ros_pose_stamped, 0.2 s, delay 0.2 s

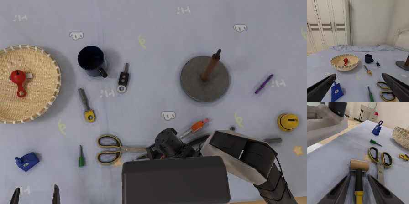R 196 66 18, -4 72 -69, 92 29 26, 38. L 143 333 220, 96 0 -29, 0 -100 2, 94. Camera 168 32 1002, 23 -2 -97, -8 -100 0
right_pose: {position: {x: 0.1964, y: 0.0664, z: 0.0180}, orientation: {x: -0.501, y: -0.770, z: -0.320, w: 0.231}}
right_gripper: {position: 0.0381}
left_pose: {position: {x: 0.1432, y: 0.3334, z: 0.2196}, orientation: {x: 0.803, y: 0.005, z: 0.596, w: 0.007}}
left_gripper: {position: 0.0942}

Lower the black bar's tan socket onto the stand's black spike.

right_pose: {position: {x: 0.1964, y: 0.0667, z: 0.0176}, orientation: {x: -0.501, y: -0.772, z: -0.318, w: 0.227}}
right_gripper: {position: 0.0000}
